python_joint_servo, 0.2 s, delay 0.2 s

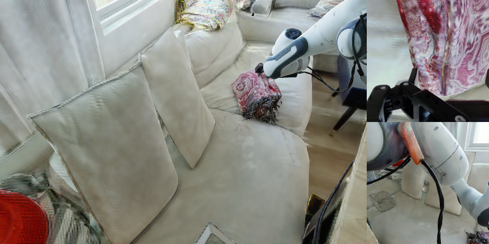R joints -37 94 -9 -48 2 170 15, 610 -552 162, 29 -37 -88, 79 61 1, 87. Camera 278 544 845, 48 -54 -69, -78 -62 -5
arm.servo_j([-0.647, 1.638, -0.149, -0.829, 0.040, 2.961, 0.264])
arm.gripper.move(0.087)

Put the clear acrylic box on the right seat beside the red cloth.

arm.servo_j([-0.605, 1.270, -0.141, -1.338, 0.039, 3.123, 0.250])
